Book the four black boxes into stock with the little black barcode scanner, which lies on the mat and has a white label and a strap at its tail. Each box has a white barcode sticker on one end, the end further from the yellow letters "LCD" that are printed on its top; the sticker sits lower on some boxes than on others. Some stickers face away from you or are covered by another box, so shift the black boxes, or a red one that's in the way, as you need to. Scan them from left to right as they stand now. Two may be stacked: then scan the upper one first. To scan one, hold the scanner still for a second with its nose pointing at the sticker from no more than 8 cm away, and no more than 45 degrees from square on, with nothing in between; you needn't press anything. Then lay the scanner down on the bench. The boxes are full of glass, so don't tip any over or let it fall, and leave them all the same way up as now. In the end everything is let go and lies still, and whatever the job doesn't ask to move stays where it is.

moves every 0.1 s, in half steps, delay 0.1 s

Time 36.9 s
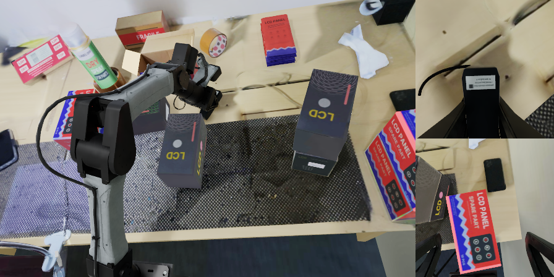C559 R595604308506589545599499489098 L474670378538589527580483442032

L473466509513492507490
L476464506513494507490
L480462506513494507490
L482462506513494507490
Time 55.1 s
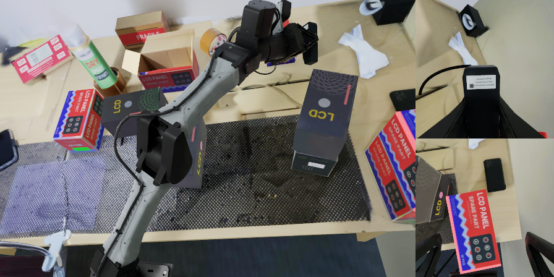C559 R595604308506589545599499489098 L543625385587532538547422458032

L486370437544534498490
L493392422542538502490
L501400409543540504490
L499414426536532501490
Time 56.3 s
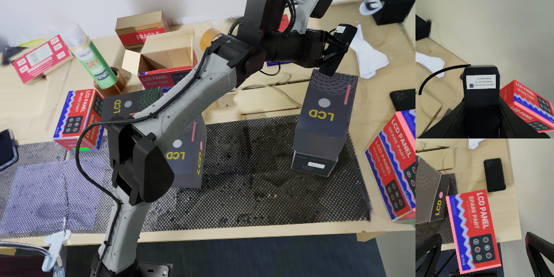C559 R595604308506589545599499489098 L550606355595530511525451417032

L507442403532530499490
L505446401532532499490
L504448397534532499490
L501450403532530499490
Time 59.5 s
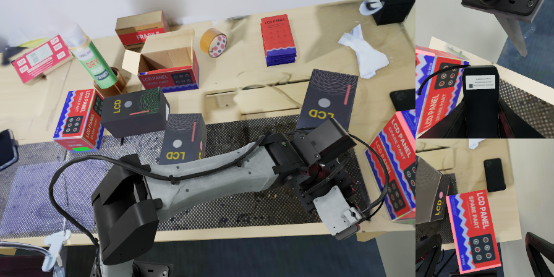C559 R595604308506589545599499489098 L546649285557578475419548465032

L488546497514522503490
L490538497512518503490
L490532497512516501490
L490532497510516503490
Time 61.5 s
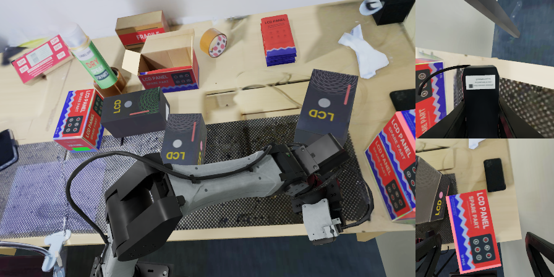C559 R595604308506589545599499489098 L543663286549585480413548491032

L499500494
L499500494
L499500494
L499500494
L499500494
L499498494
L500498496
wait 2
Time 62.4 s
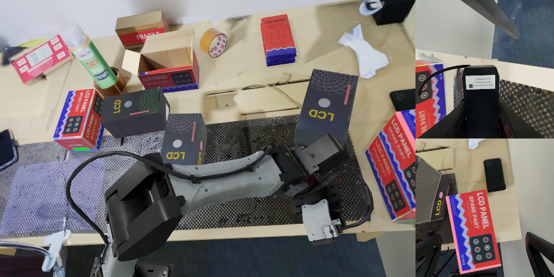C559 R595604308506589545599499489098 L543663286549585479413548491032

hold
hold
hold
hold
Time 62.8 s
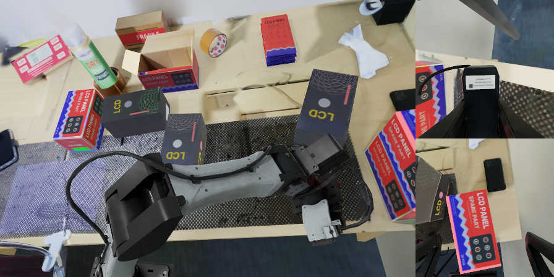C559 R595604308506589545599499489098 L543663286549584478413548491032

hold
hold
hold
hold
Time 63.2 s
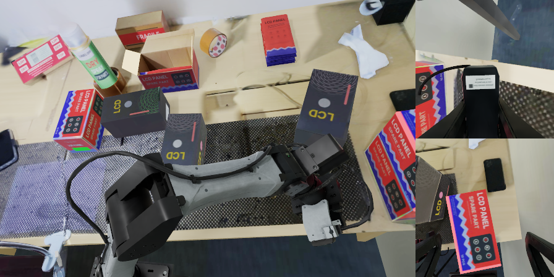C559 R595604308506589545599499489098 L543663286549584478413548491032

hold
hold
hold
hold
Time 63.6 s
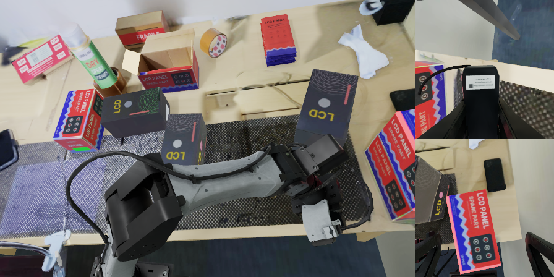C559 R595604308506589545599499489098 L543663286549584478413548491032

hold
hold
L486492501499494506490
L470484503495486511490
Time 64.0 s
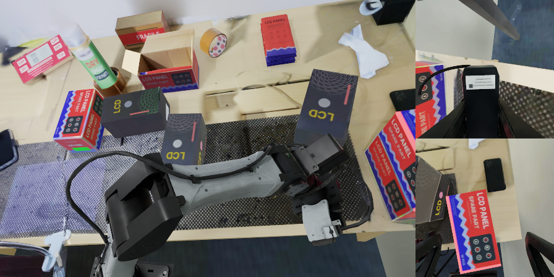C559 R595604308506589545599499489098 L543663285549584478413548491032

L444480507494478517490
L429470515494468521490
L422456528494462519490
L422454542496458517490
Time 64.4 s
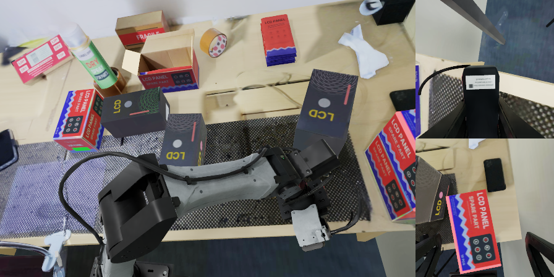C559 R595604308506589545599499489098 L533665283539589475408535482032

L445462537499468510490
L441474536499470512490
L431482535498468516490
L441480532497472512490
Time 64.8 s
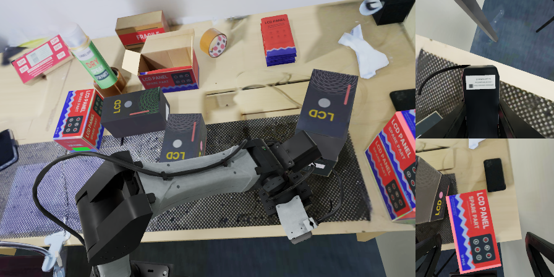C559 R595604308506589545599499489098 L523663287534591477409525467032

L443482538499470512490
L437488538496468517490
L447488531497474512490
L455494536497472514490
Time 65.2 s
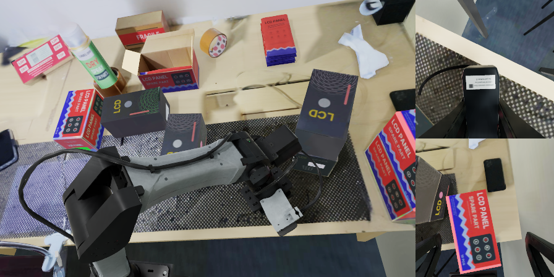C559 R595604308506589545599499489098 L513665290527593475412514454032

L459496534498474516490
L465496534499476514490
L477506532499476514490
L484514526498478516490
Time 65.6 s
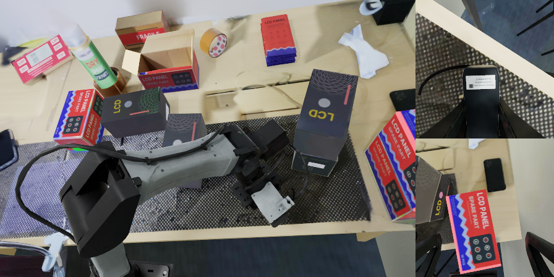C559 R595604308506589545599499489098 L508666294523594475417505445032

L488520523496480517490
L496514524499484512490
L505502528503488506490
L509498527506492501490
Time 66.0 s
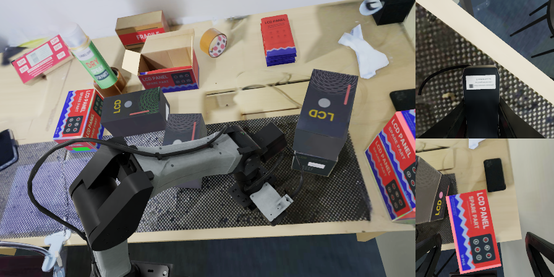C559 R595604308506589545599499489098 L505671294517594471420496439032

L508502525506492499490
L506506524506494499490
L504510522506494501490
L500510518504494504490
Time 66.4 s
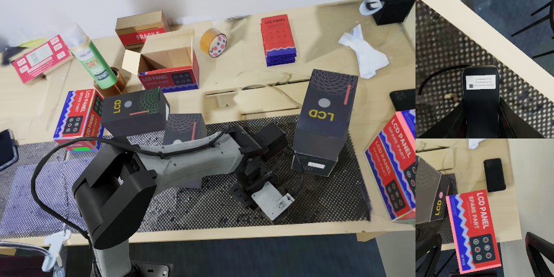C559 R595604308506589545599499489098 L506672294518594472421497439032

L498506516504494504490
L498504516504494504490
L498504516504494504490
L498504516504496504490
L496504517504496504490
L498504516504496502490
L498504516504496504490
L496504517504496504490
L496504517504496504490
L496504517504496504490
L496504517504496504490
L496504517504496504490
L498504516504496504490
L498502516504496502490
L497504514504496502490
L497504514504496502540
L497502514504496504540
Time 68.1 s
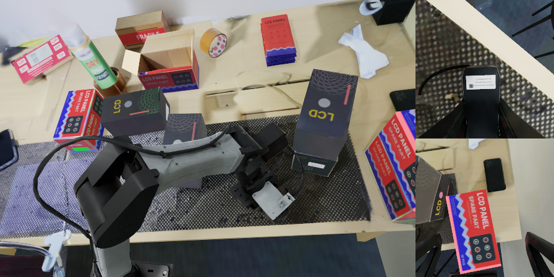C559 R595604308506589545599499489098 L506673295518594472422497438036

L497502510502496504540
L500498504502498500515
L502496504500500500509
L502496502
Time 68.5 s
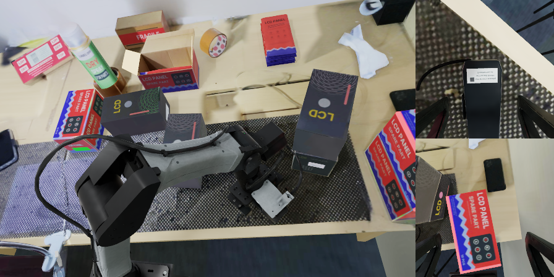C559 R595604308506589545599499489098 L505674296517595474423496437083

L502496502
L504494502
L504496502
L504496504
L504496504
L502472504
L501450506
L501416512
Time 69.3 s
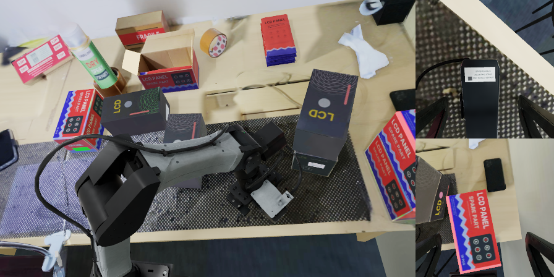C559 R595604308506589545599499489098 L504673296515595472423494437084

L508388519507500491500
L512364523509502487505
L514348525511502485505
L514346525512502483512
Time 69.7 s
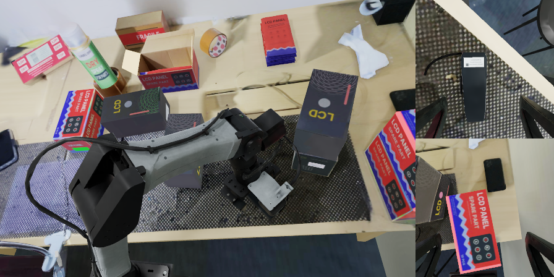C559 R595604308506589545599499489098 L502661297511595470424488436087

L510352519512502483510
L507392513511504485505
L509428509511504485500
L506456503507504489500
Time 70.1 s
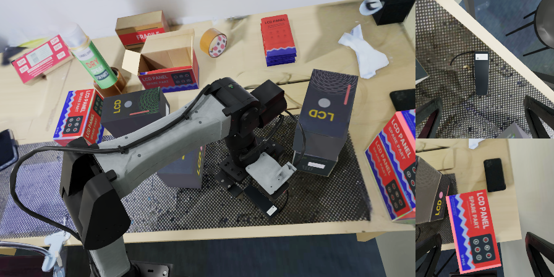C559 R595604308506589545599499489098 L503645300514595472424492436097

L504462500505504491500
L504462500505502491500
L504464502507502491500
L504466502507502491500
